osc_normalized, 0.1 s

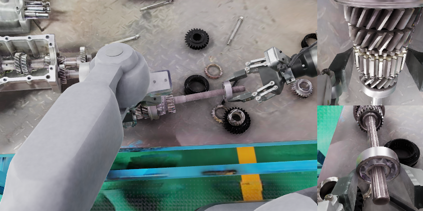R 340 192 66, -6 85 -53, 100 8 1, 52. L 319 450 30, 26 4 -97, -96 -11 -26, 56. Camera 10 389 710, 42 -2 -91, -5 -100 0

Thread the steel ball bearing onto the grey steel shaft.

[0.006, 0.058, -0.011, 0.015, -0.004, -0.003, 0.74, -0.002, 0.000, 0.000, 0.000, 0.000, 0.000, 0.64]
